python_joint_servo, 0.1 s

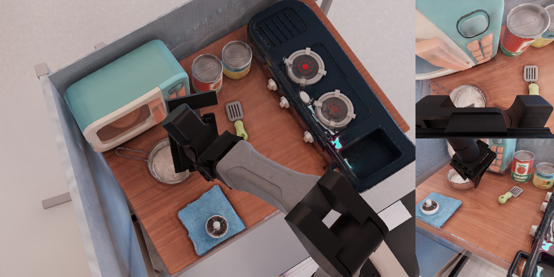R joints 16 101 59 -19 9 30, 365 96 26, 51 -2 -86, -26 -96 -12, 46. Camera 88 225 1117, 26 -16 -95, -51 -86 0
arm.servo_j([0.272, 1.761, 1.023, -0.325, 0.161, 0.526])
arm.gripper.move(0.046)

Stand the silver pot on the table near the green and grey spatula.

arm.servo_j([0.268, 1.760, 1.015, -0.314, 0.153, 0.527])
arm.gripper.move(0.000)
